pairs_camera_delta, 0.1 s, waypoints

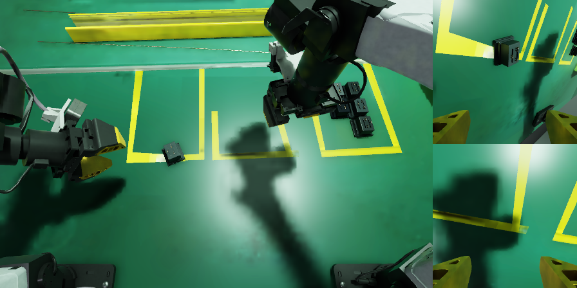R 144 -54 496, 0 35 94, 97 -24 9, 53. L -196 18 482, 69 10 71, 63 -57 -53, 59. Camera 563, 0 -39 -92

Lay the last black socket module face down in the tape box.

R: position x=-37 y=+2 z=-3 rotation rx=-0.8 ry=+0.6 rz=+1.9 grip=+1 | L: position x=-19 y=-15 z=-13 rotation rx=+3.2 ry=-1.6 rz=-2.3 grip=+1
